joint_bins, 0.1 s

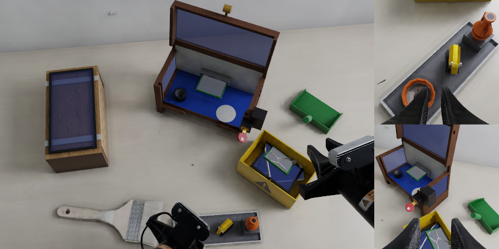R joints 15 45 -35 1 25 0, 261 -236 274, 85 22 -48, 24 -97 -1, 30. L joints -64 95 -34 -61 -10 47, 184 -11 73, 43 -50 -75, -75 -66 1, 14. Camera 4 33 950, 44 -6 -89, -13 -99 0

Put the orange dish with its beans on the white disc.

128 128 128 128 128 128 79 128 128 128 126 128 130 32
